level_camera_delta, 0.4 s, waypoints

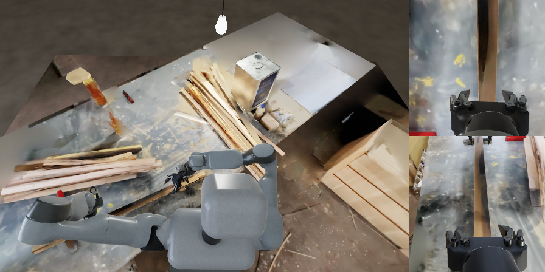R -204 1208 374, -60 75 -28, -44 -1 90, 75. L -581 1209 199, -16 99 -6, 43 1 -90, 76. Camera 1273, 2 85 53, 100 -2 0

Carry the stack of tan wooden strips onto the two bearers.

R504477500500501498501 L503476493498500499501
